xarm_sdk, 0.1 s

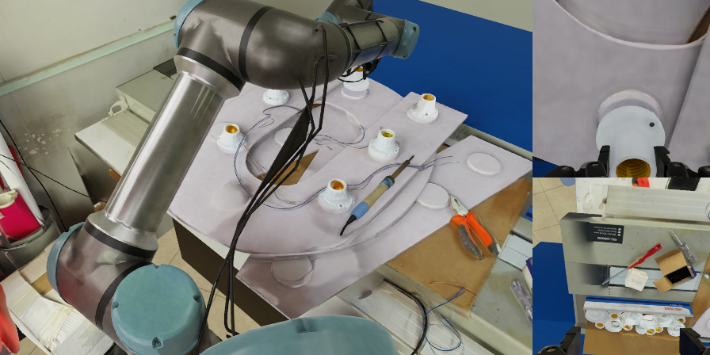R 376 -332 476, 50 -1 -87, -2 100 -3, 88. L 883 487 140, 33 5 -94, -13 99 0, 43. Camera -121 -10 768, 55 46 -70, 64 -77 0
right.set_servo_cartesian([376.4, -332.2, 476.0, -178.1, 30.0, -177.8])
right.set_gripper_position(850)
left.set_servo_cartesian([882.9, 486.7, 140.4, 179.8, 19.7, -172.7])
left.set_gripper_position(417)

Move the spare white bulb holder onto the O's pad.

left.set_servo_cartesian([882.0, 486.4, 132.3, 179.8, 19.7, -172.8])
left.set_gripper_position(247)
